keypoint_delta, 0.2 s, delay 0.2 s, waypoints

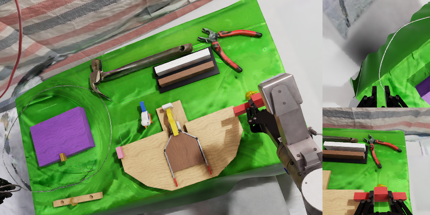R 81 589 96, -24 71 66, 94 0 34, 26. L -581 657 -117, 0 100 0, 43 0 91, 14. Camera 713, -22 96 15, 98 22 0

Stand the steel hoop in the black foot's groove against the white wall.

R500500500524500510475500492 L500518500502500503498499495
